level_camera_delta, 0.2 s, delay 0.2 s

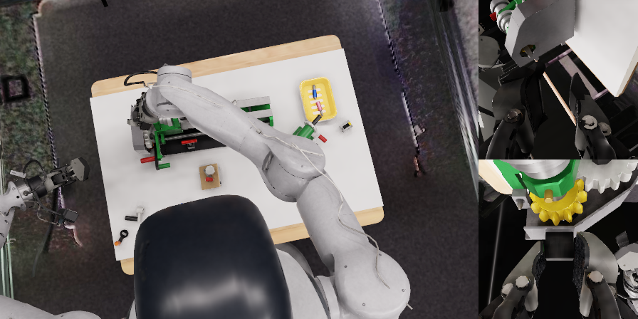R -265 1188 293, -50 86 0, 1 0 -100, 26. L -421 1241 164, 76 44 47, -53 85 6, 20. Camera 1361, 0 99 15, 100 0 0

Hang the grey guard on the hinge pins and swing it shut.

R503500497500484499474 L500500500500500500501
